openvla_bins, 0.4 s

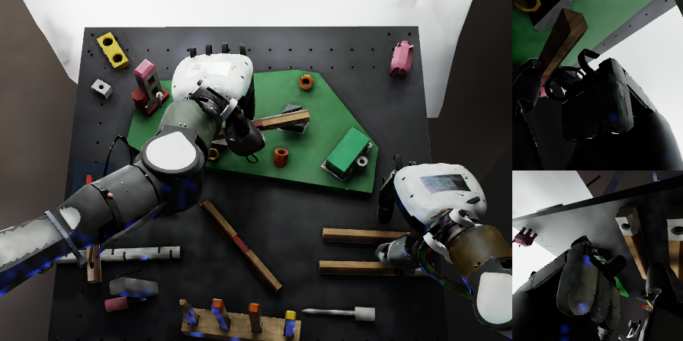R 163 79 854, -75 24 62, -7 90 -43, 27, tips 40 97 66, 43 44 72, 23 74 2, 36 73 -13, 47 71 -29. L -5 -60 885, 67 21 71, -19 -88 44, 11, tips 35 -89 74, 32 -50 76, 25 -73 17, 41 -70 5, 56 -67 -8. Camera 854, -3 -37 -93

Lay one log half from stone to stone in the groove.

128 128 128 128 128 128 65 128 128 128 128 128 128 128 128 128 128 128 128 128 128 128 127 124 135 125 118 108 0 128 128 128 128 128 128 128 128 128 128 128 128 128 128 128
